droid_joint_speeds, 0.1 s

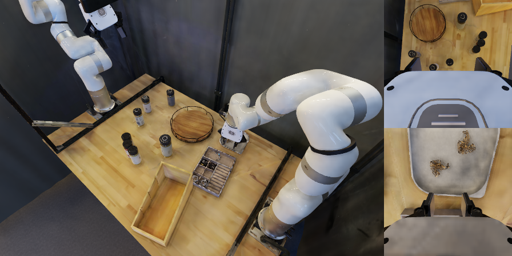R joints 164 -5 -196 34 -1 29 49, 202 -212 53, -1 0 -100, 18 -98 0, 44. L joints -8 -56 5 56 9 85 -4, 39 278 488, 6 -41 -91, -100 -7 -3, 89. Camera -386 -436 895, 50 40 -77, 62 -79 0

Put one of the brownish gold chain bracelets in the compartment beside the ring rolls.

[-0.35, -0.37, -0.12, 0.41, 0.27, 0.08, -0.72, 0.50, 0.00, 0.00, 0.00, 0.00, 0.00, 0.00, 0.00, 0.00]
